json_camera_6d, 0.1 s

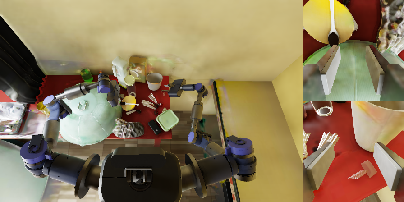R 106 -102 1416, -72 -2 70, 42 -81 42, 47. L -233 8 1262, 13 47 88, -4 88 -46, 30. Camera 1332, 1 -46 -89
{"right": {"position": [0.106, -0.102, 1.416], "rotation": [-0.554, -0.593, -0.584, 0.423, -0.805, 0.415], "gripper": 0.047}, "left": {"position": [-0.233, 0.008, 1.262], "rotation": [0.991, -0.021, -0.135, -0.045, 0.884, -0.464], "gripper": 0.030}}

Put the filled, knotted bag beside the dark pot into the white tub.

{"right": {"position": [0.106, -0.099, 1.414], "rotation": [-0.558, -0.598, -0.576, 0.422, -0.802, 0.423], "gripper": 0.046}, "left": {"position": [-0.236, 0.008, 1.260], "rotation": [0.989, -0.031, -0.144, -0.040, 0.885, -0.464], "gripper": 0.030}}
